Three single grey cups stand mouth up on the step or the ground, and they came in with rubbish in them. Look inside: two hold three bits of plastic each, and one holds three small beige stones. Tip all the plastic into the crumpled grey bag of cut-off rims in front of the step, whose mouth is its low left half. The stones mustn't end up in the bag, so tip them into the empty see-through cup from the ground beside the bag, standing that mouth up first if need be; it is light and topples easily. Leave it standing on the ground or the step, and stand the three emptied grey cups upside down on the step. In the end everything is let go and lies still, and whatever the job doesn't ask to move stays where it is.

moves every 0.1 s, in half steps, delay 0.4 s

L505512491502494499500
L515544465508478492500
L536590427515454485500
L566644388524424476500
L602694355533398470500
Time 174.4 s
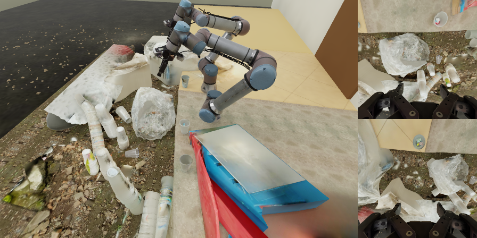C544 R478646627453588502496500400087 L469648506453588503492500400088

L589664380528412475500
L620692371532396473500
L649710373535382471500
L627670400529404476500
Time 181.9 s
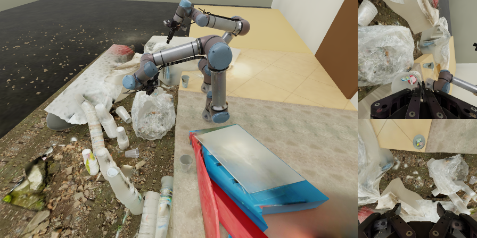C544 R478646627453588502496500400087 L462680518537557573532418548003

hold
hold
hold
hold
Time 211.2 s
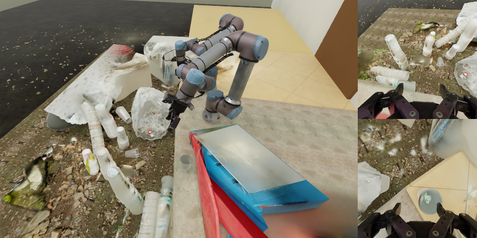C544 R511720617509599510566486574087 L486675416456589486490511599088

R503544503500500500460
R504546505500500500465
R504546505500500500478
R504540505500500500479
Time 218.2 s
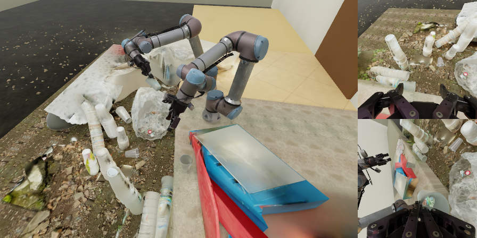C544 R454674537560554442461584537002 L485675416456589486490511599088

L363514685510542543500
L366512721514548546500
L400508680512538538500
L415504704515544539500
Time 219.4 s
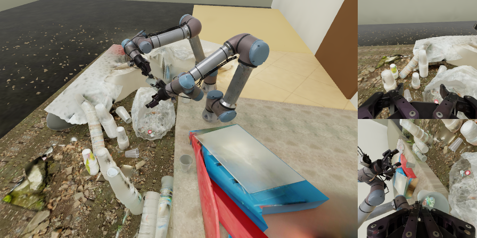C544 R454675537560554442461584538002 L454677473425561523531502595088

L586488690520552526500
L582490652516542521500
L565492609513532514500
L546496569508520509500
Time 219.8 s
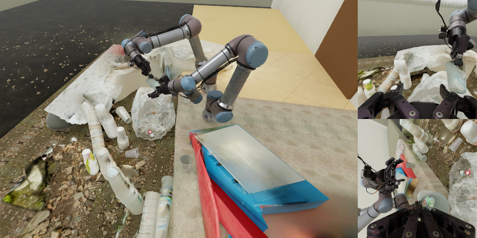C544 R454674537560554442461584538002 L457676500424547545551500586088

L529498540504512505500
L515498520503506503500
L507500510
L502500505
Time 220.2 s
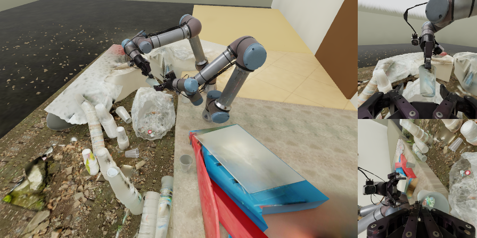C544 R454674537560554442461584538002 L466675519430536562566500575088

hold
hold
hold
hold
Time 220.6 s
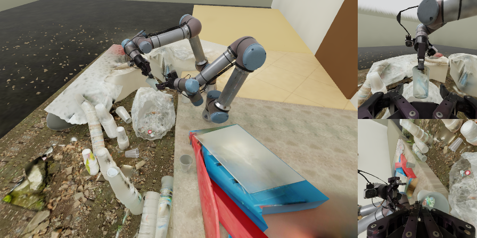C544 R454674537560554442461584538002 L468674523432534565569500572088

L492508506
L471526524
L446548550497500499500
L428566575
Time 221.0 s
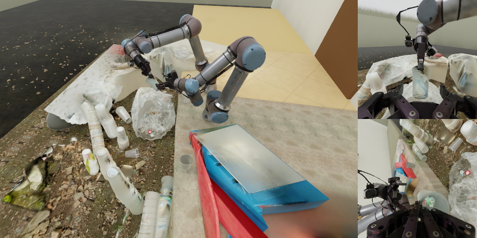C544 R454674537560554442461584538002 L468674523432534565569500572088

L423574588
L435566581
L457546561
L475528537
L487516519
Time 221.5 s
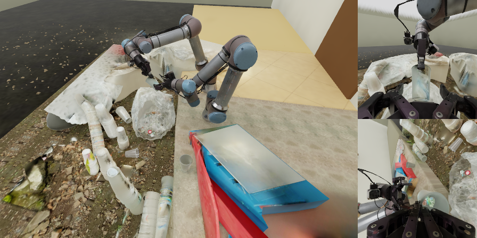C544 R454674537560554442461584538002 L463679528432534565569500572088

L493508510
L497504503
hold
hold
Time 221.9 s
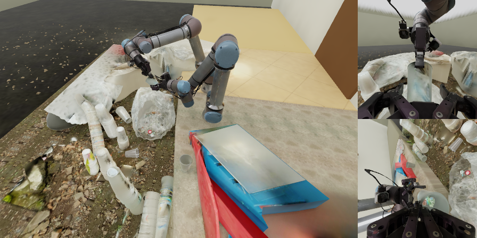C544 R454674537560554442461584538002 L457686536432535565569500572088

hold
hold
L498500501501500502460
L498500501501500502460
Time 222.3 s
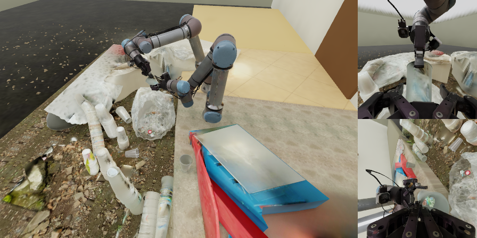C544 R454674537560554442461584538002 L456686537432535565569500572088

L498500501501500502460
hold
L500500500502500499460
R498498496 L501500502502502499460
R498498496 L501500502502502499460
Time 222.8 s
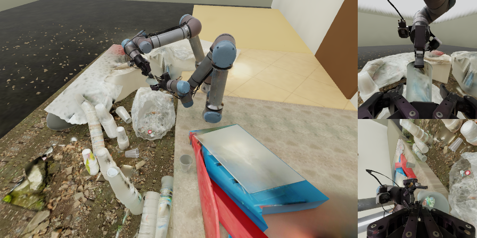C544 R454674537560554442461584538002 L456686537432535565569500572081

R498498496 L501500502500502500460
R498498496
R498498496
R498498496
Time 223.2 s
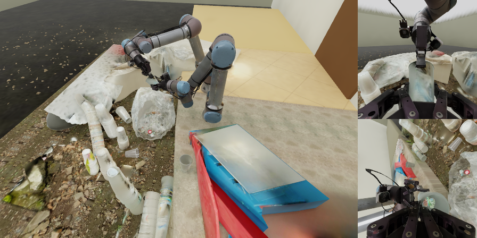C544 R454675538561555442461584538002 L456686537432534565569500573060

R498498496
R498498496500500500521
R498498496500500500521
R498498496500500500521
R498498496500500500521
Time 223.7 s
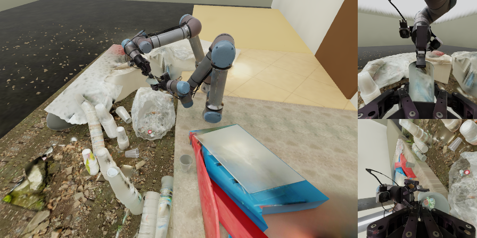C544 R454675538561555442461584538002 L456686537432534565569500572061

R484480514500500500511
R467458530
R463414536500500500540
R464376538500500500540
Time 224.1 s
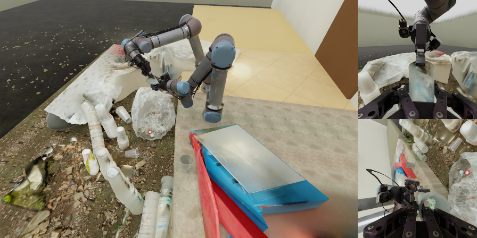C544 R454674538560554442461584538018 L456686537432534565569500572061

R469346533500500500540
R474326529500500500540
R483362521500500500540
R489404516500500500538
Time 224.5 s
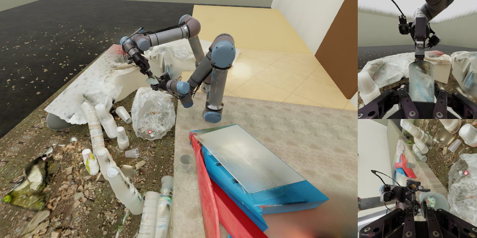C544 R451669540560555442461584538023 L456687537432534565569500572061

R495446509500500500524
R498474505500500500524
R499490503499500498515
R499496503
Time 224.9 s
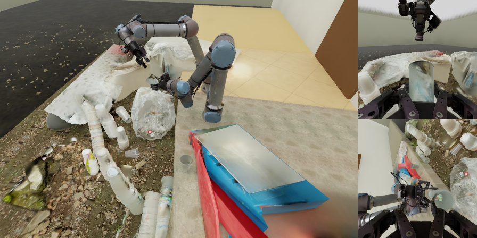C544 R447651543560555442461584538063 L456687537432534565569500572061

hold
hold
hold
hold
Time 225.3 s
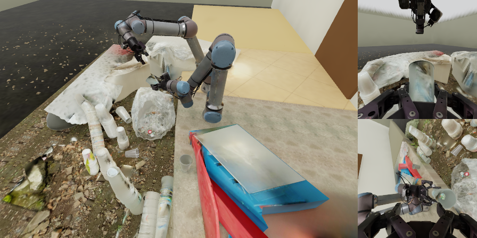C544 R447646543560555442461584538087 L456686537432534565569500572061

hold
hold
hold
hold
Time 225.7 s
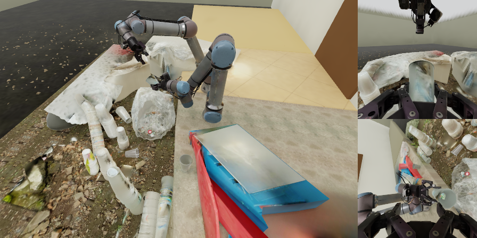C544 R447646544561554442461584538087 L456686537432534565569500572061

R499504503501500502500
R492510512502502505500
R483520527503502512500
R474532546505504517500
R464542566509506525500
R450554585512510532500
R439566605514514537500
R430574623518516545500
R422578641519520548500
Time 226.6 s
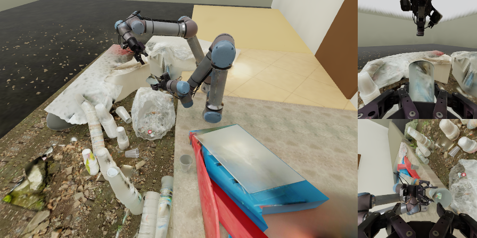C544 R445648547558557442458582539087 L456686537432534565569500572061

R416580657523524553500
R414578671527528556500
R413576685528532560500
R414568697531536561500
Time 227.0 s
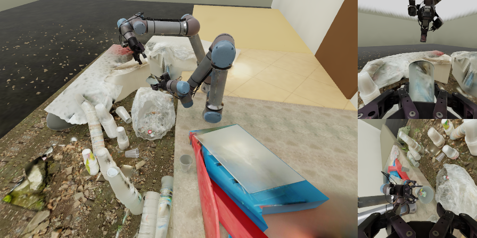C544 R438656558546568443449573545087 L456686537432534565569500572061

R418560706531540561500
R426550714533542560500
R437538718533546560500
R449528717532548558500
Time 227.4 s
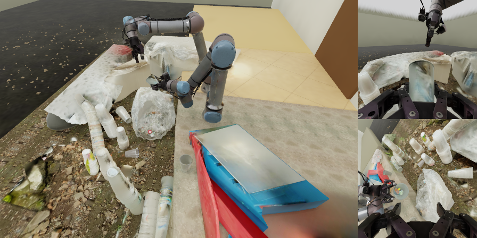C544 R428666578523581447440555558087 L456686537432534565569500572061

R462516711531548556500
R474506704528548553500
R486498692526546550500
R497490676525542546500
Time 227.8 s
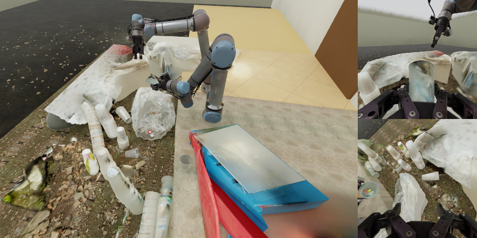C544 R418673603493590457440531574087 L456686537432534565569500572061

R506486657522538540500
R511484633517534534500
R514484605514528527500
R512488576509520520500
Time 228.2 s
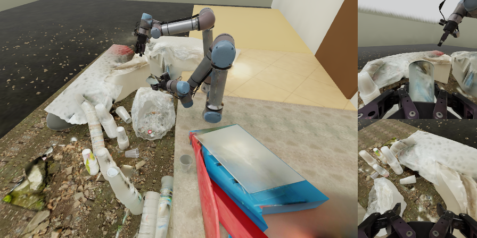C544 R414674628466590472452509587087 L456686537432534565569500572061

R508490549506512513500
R506494528503508507500
R504496514502504504500
R503496507
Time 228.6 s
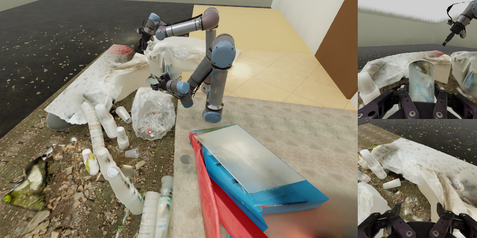C544 R415673644450585485464495593087 L456686537432534565569500572061

R502498504
hold
hold
hold
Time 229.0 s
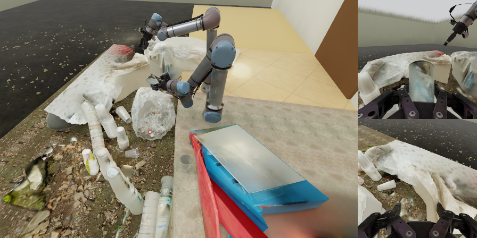C544 R416672649446583489468492594087 L456686537432534565569500572061

L498508496497500499490
L489532485491500495490
L479570468481500491490
L470612446469502483490
L466652423457506477490
L472688403450510472490
L486712388448514466490
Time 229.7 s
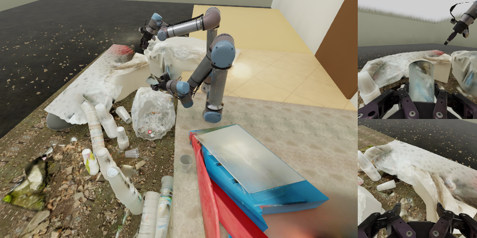C544 R416672649446583489469492595087 L456688536433536565569501572061

L504724380451520463490
L523724378456524460490
L539712385463526462490
L549690398471526465490
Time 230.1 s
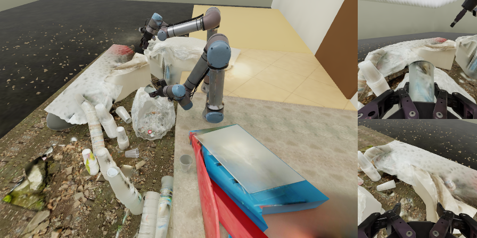C544 R416672649445583489469492595087 L452704528437551559571506570061

L551658416478524470490
L543616439486518478490
L531574460491512484490
L519542479496508491490
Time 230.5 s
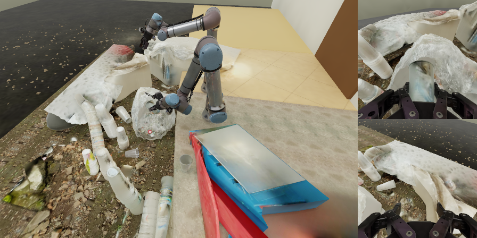C544 R416672649445583489469492595087 L453731514452571552578508562061

L510520489498504496490
L504510494
L501504497
hold
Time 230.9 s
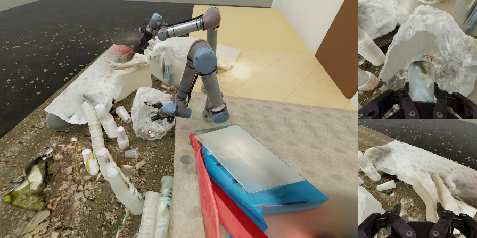C544 R416672649445583489469492595087 L459747506464579549583503555061

hold
hold
hold
L499510498493500494490
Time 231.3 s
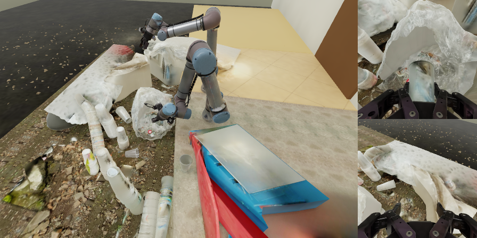C544 R416672649445583489469492595087 L460749505466580549584503554061

L499522498484500489490
L500536500478500484490
L500542500472500482490
L500546500470500481490
L500548500467500480490
L498536501476500484490
L499526503476500486490
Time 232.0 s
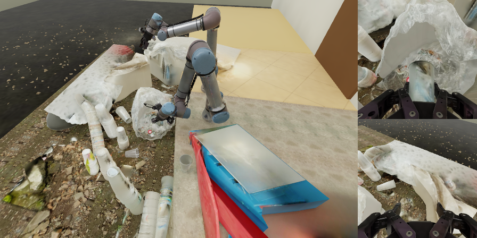C544 R416672649446583489469492595087 L459751505469583546584502554061

L498516505479500487490
L496510506479500487490
L496508506479500487490
L494508507479500487490
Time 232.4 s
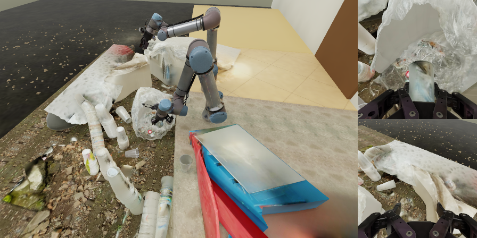C544 R416672649446583489469492595087 L460757505475590535584502554061

L494506507479500487490
L494506507479500487490
L495506509478500486490
L495506509478500486490
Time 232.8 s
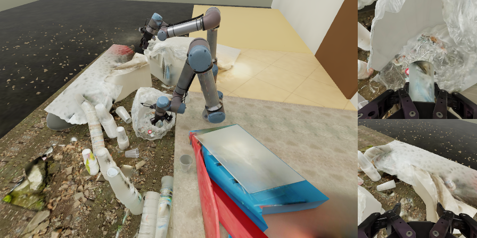C544 R416672649446583489469492595087 L459759505480594527584502554061

L495508509478500486490
L495508509479500487490
L494508507479500487490
L493486510472500482490
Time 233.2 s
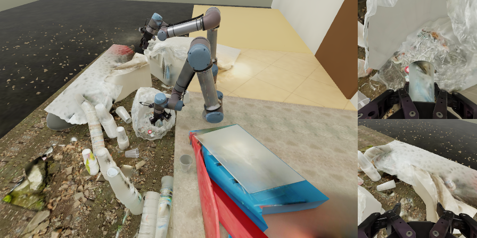C544 R416672649446583489469492595087 L459760506486597519584502553061

L492466512466500478490
L491446515460500474490
L489434516455500472490
L488406518451500469490
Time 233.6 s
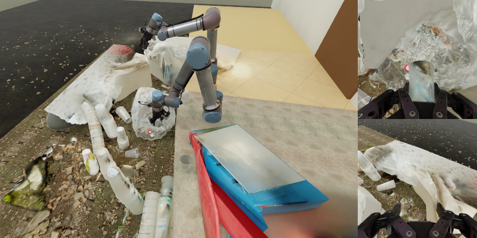C544 R416672649446583489469492595087 L458761507492599510585502553061

L488382518447500469490
L507356501451494467490
L528336485455486467490
L558336459460482469490
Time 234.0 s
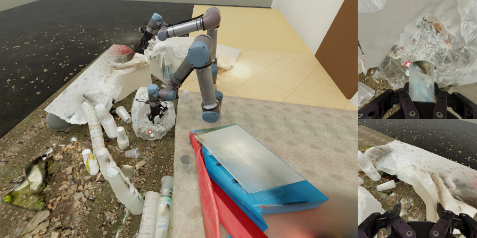C544 R416672649446583489469492595087 L457756508502600495585501553061

L555372461471484478490
L572380446474482481490
L585384434477484482490
L598378424477482482490
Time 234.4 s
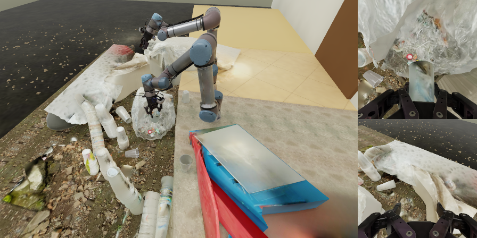C544 R416672649446583489469492595087 L457741509516595475583500555061

L581404436481486487490
L559432454487490490490
L534460474493494494490
L518480486
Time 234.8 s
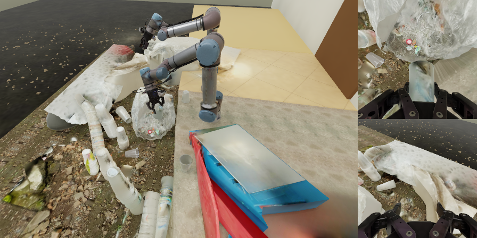C544 R416672649446583489469492595087 L466726503527590466579499561061

L508490492
L503494497
L501496497
hold
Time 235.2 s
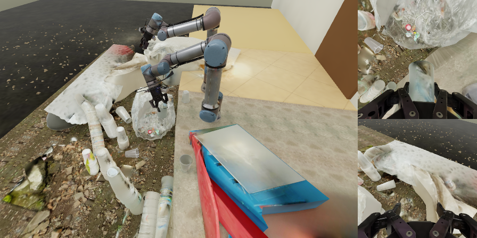C544 R416672649446583489469492595087 L474717497533586462576499565061

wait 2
L541522454493486494490
L644574360480456480490
L643574363480456480490
L741606308472432466490
L699582356477446473490
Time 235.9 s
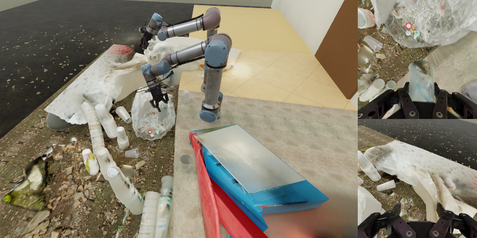C544 R416672649446583489469492595087 L474716496534586462575499566061

L711578368478446470490
L655552414486462478490
L606534447491476484490
L561520471494486492490
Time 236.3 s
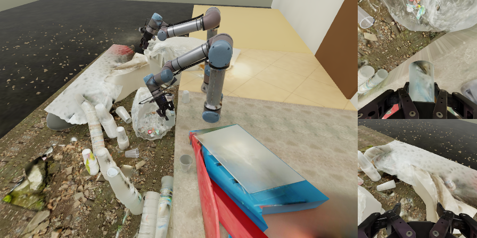C544 R416672649446583489469492595087 L491724479548580463562499578061

L531510486498494496490
L515506494
L507504497
L504502498
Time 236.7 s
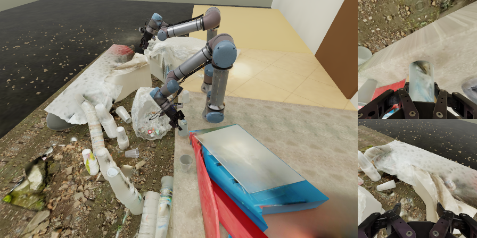C544 R416672649446583489469492595087 L511731467561572467547500588061

hold
hold
L502502499
L500504500
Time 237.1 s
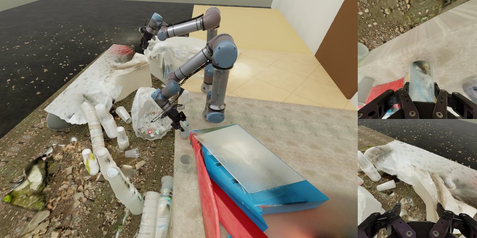C544 R416672649446583489469492595087 L514732466563571468545500589061

L500506500
L500506500
L501508502
L501508502
L500508500
L500508500
L498508501
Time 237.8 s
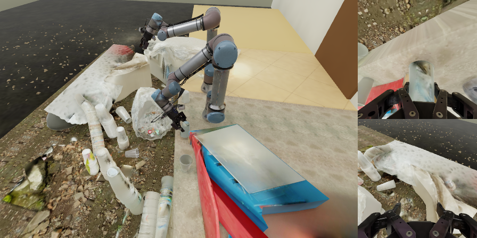C544 R416672649446583489469492595087 L514733466563571468546500589061

L498508501
L500508500
L500506500
L501506502
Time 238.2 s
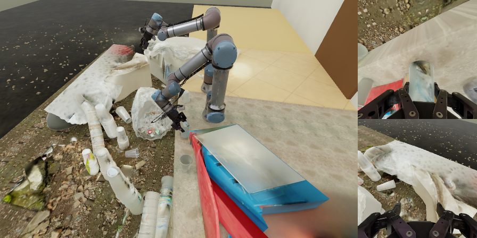C544 R416672649446583489469492595087 L514734466563571468546500589061

L500508500
L500508500
L500508500
L500508500
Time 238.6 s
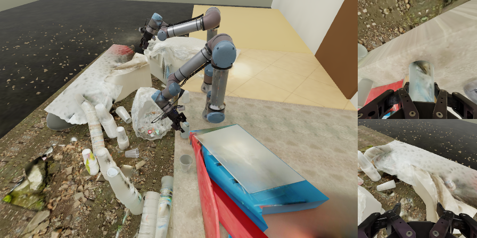C544 R416672649446583489469492595087 L514735466563571468546500589061

L500508500
L500508500
L498506501
L498506501
